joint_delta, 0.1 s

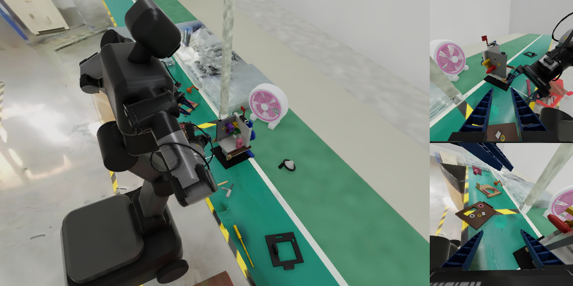R joints -15 -56 72 -119 46 13 -36, 225 17 97, 41 80 -44, 91 -31 28, 85. L joints 39 33 -2 -134 -79 -43 -7, 228 108 199, 57 -77 -29, -80 -60 2, 37. Camera -130 -892 1081, 31 62 -73, 90 -43 1

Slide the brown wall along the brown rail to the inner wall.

R333519656465357636502501 L500500500500500500500501
